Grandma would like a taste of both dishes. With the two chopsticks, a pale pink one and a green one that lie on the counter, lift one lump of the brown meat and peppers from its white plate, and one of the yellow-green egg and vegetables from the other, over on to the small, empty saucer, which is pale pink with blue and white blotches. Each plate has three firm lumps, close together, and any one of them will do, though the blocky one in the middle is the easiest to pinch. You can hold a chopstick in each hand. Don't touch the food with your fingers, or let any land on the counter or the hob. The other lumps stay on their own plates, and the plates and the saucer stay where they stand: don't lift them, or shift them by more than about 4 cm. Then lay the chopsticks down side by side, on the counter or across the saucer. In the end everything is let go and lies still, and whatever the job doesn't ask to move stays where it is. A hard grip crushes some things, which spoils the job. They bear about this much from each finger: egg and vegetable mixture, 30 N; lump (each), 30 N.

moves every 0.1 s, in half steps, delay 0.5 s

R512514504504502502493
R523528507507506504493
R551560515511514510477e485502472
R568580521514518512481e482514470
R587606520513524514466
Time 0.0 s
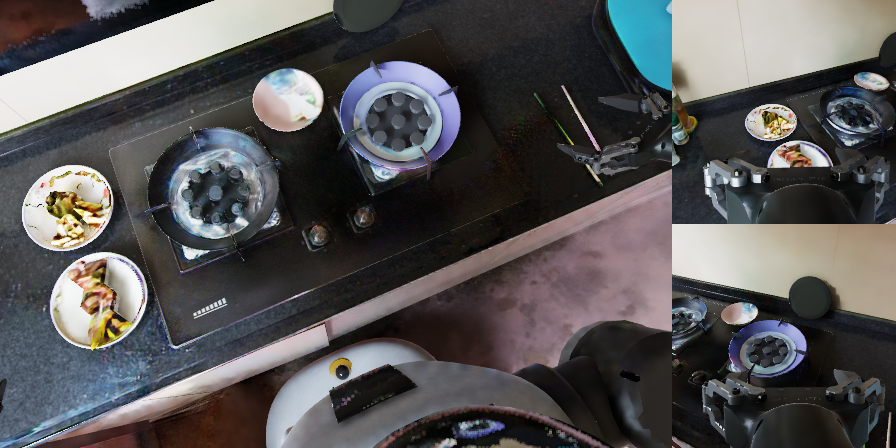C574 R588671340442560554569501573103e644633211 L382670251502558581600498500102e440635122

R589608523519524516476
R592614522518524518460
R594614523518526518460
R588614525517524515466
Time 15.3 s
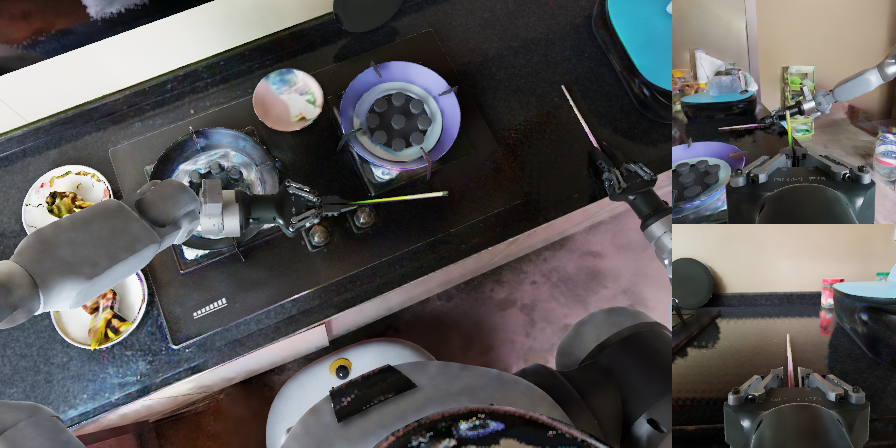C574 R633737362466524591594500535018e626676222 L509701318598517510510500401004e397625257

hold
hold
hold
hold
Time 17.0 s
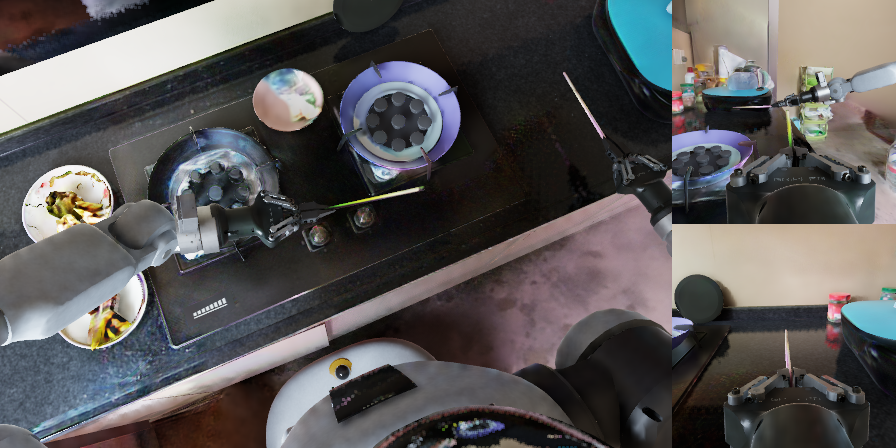C574 R626719359465526590593501536005e628668212 L498701316596517522523494403004e389623246

R349484492496478498496 L417496478484472496500
R348480494498478499496 L416496479486472497500
R349480492499478497496e501522534 L418496480486472497500e492480415
R349482492499480497496 L418496480486472497500e497484413
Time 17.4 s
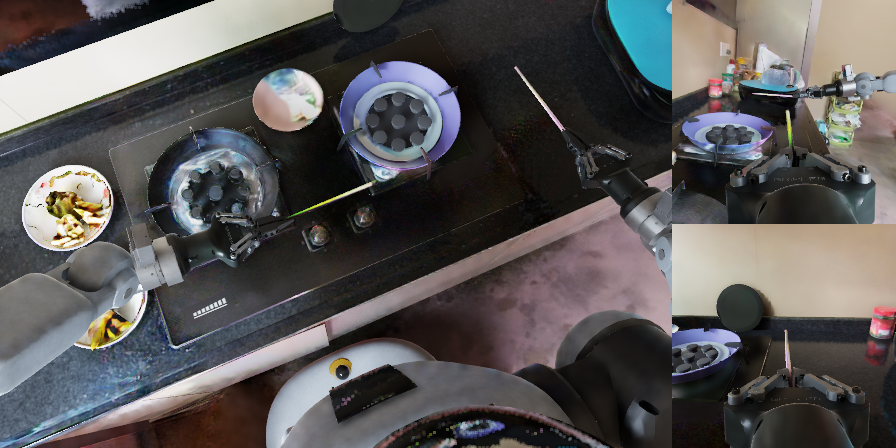C574 R600710357455529585588500547005e629664208 L480700312590518539541483411004e382619229

R349478492498480499496 L416496479486472497500
R348480489496478498496 L413496480486472497500
R350478490496478498496 L415496481486472497500
R351478489496478498496 L415496481487472495500
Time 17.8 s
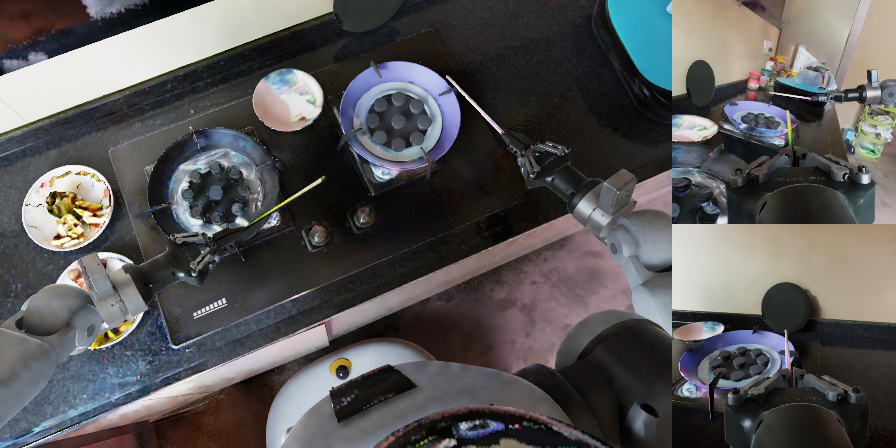C574 R571709356445533577581500559005e630666212 L463700308581521554558473423004e378616210

R352478487495478497496 L415496481487472495500
R352478487496478495496 L413496480486472497500
R352476487496478495496 L413494482487470498500
R353476485493478496496e457540619 L413492482487470498500
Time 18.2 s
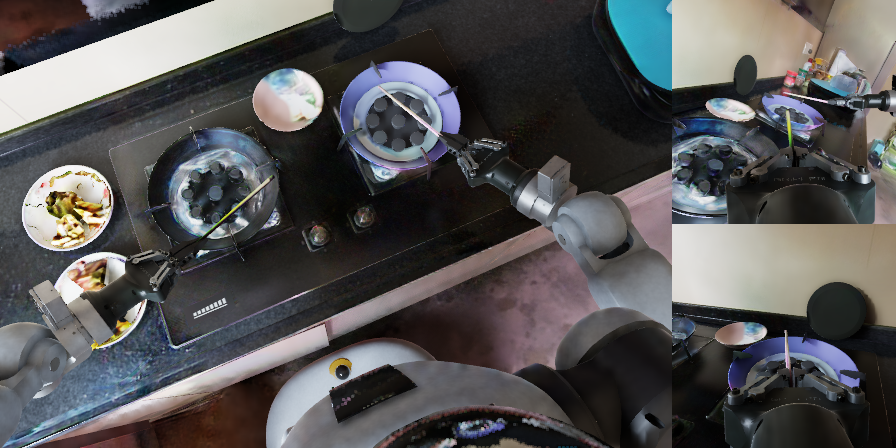C574 R539708354435537566571501570005e629673225 L443699303568527568573464441004e380615188

R354476486493480496496e446536623 L415494481487472498500
R355482484492480494496 L413492485487472498500
R352480482491480495496 L413494482487472498500
R358482483490478493496 L413492482487472498500
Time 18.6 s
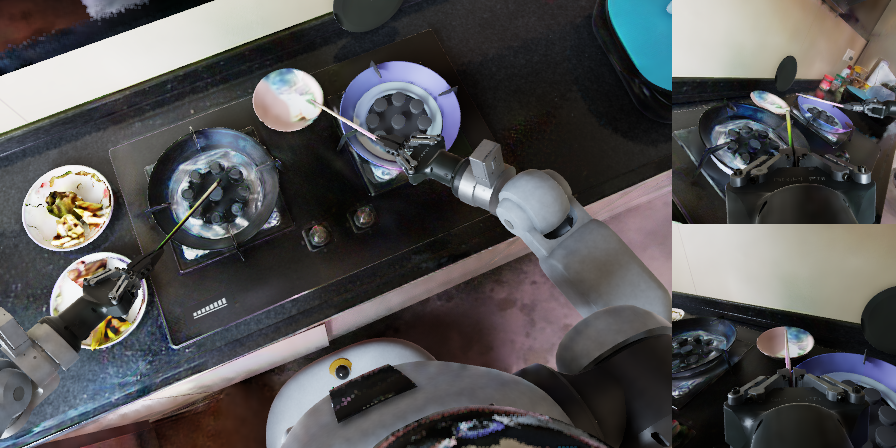C574 R510706350427544553560503580005e624681244 L425699298554534577582457462004e386619168

R362488483489478490496e445420699 L413494480487472498500
R364486484490480488496e418418678 L413496480486472497500
R364484484492480489496 L413498478486472497500
R358482483489478490496 L412498479487472498500
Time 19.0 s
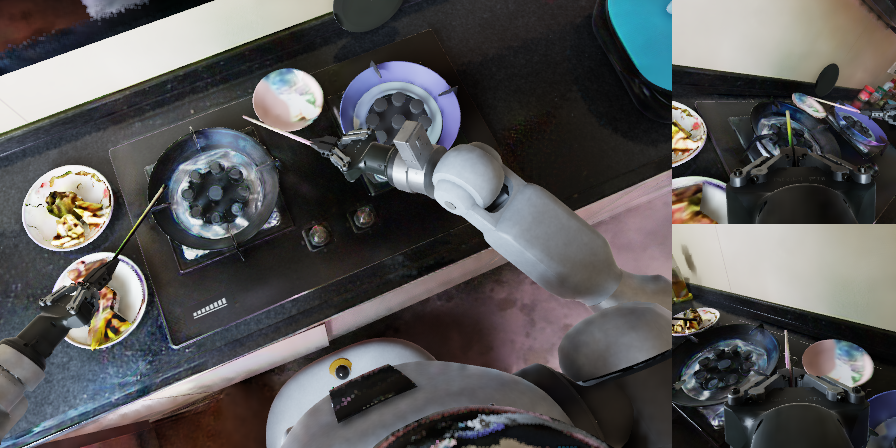C574 R484704347423549541551507586005e616685268 L410699295541540582586453481004e393623155

R358486483487480491496e367418610 L414500479487474498500
R361484490489482490496 L427500480487478498500
R364486489489482490496 L435498482489480499500
R383488487490484493496e375422546 L450498488492484498500e498482499
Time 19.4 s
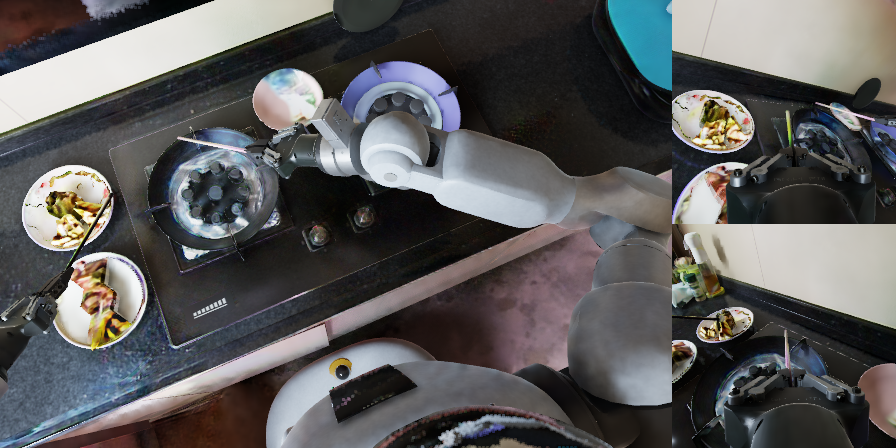C574 R456702342421557525539514591005e603672304 L393698291525548584587450503004e399626148

R403490495492488494496 L460498491494486499500e495476502
R435494500496492494496 L471502492496490500500
R454494499497496496496e445454510 L477502493496494500500
R479496502e475466510 L485502494
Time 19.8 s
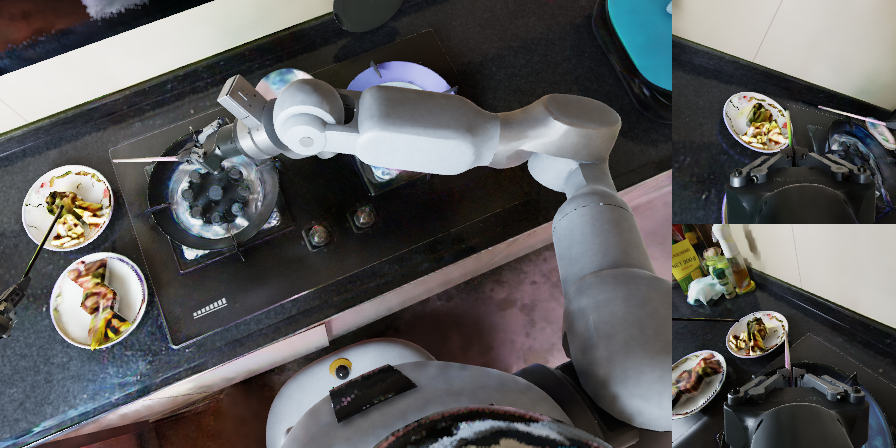C574 R428699337423563507526521594005e577658323 L377698287511555583584450522004e401626145

R493496505 L492502498
R498498499
R497496496
R497496496
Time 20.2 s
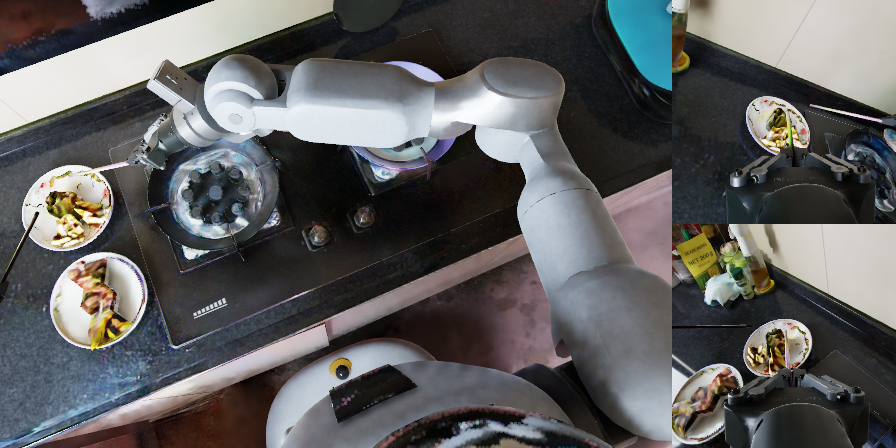C574 R410698334426567496519526595005e558647329 L370697285505559581581451531004e401624145

R497496496
R497496496
R499498497
R498498499
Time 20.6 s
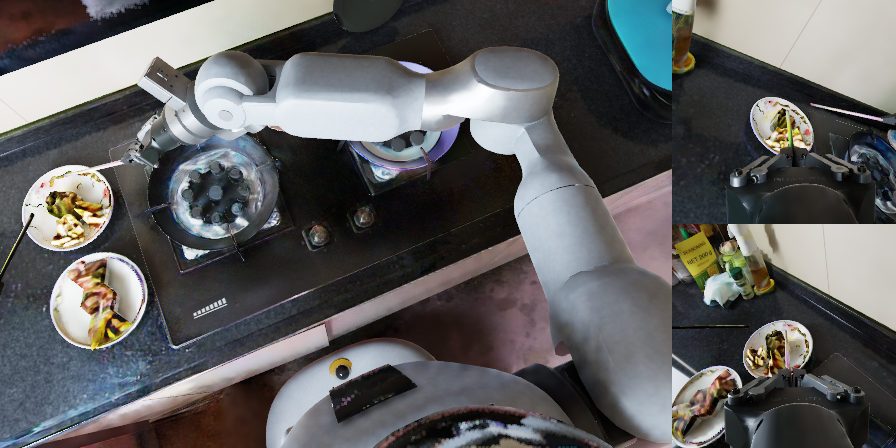C574 R409698335426567497519526595005e555643330 L369697285504559581581451532004e401624145

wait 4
R496514500 L498512504
R491528500 L495526506
R490550497e487492500 L493542505
R492562498e484490501 L491552504
R499562502 L496556500
R503558504500500500496 L496554498
R504558502 L499552497
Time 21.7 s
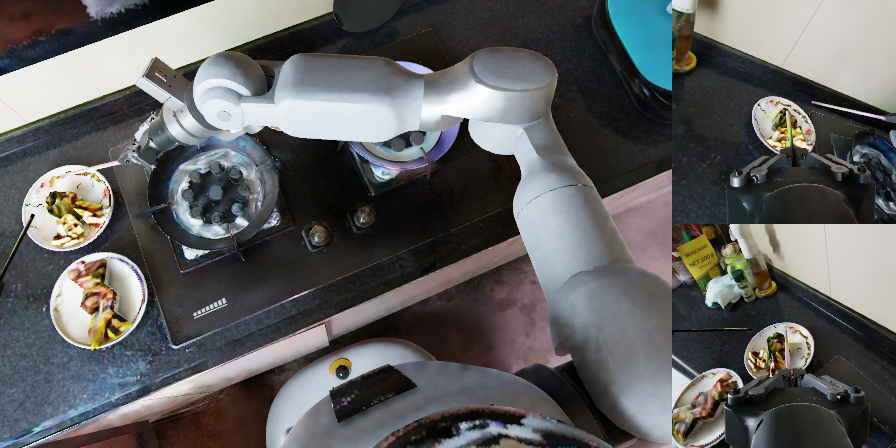C574 R408698335425566497519526595005e555643330 L368699285504559581581451532004e400624146

R504560500e490502497 L499550497
R501542494e488492501 L504536502
R502528492 L507522508
R497512489 L512508515
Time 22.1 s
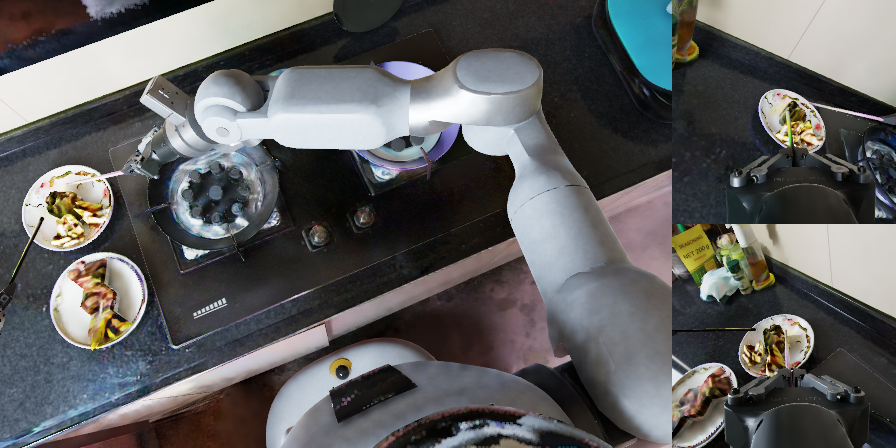C574 R406709334425566496518526595005e551644329 L367710287504559581581451532004e395622152

R497508485 L514504516
R496508482 L517500515
R497506480e492488503 L515500514
R498504486e494486504 L511498510
